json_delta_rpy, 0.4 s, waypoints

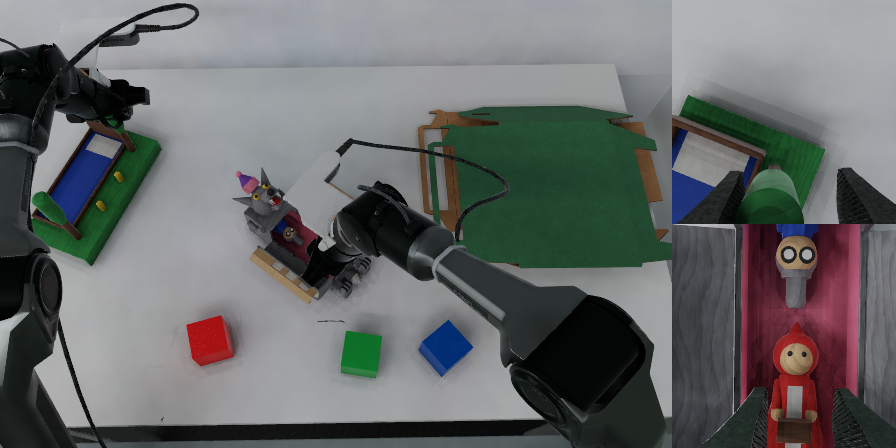R 328 21 56, 21 27 -94, 79 -61 0, 30. L 515 330 137, 42 0 -91, 4 -100 2, 41. Camera 4 -3 850, 42 1 -91, 0 -100 -1

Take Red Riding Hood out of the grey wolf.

{"right": {"position": {"x": 5.1, "y": 6.8, "z": -25.8}, "rotation": {"roll": -0.1, "pitch": 0.0, "yaw": 0.2}, "grip": 0.33}, "left": {"position": {"x": -0.2, "y": 0.0, "z": 0.2}, "grip": 0.45}}
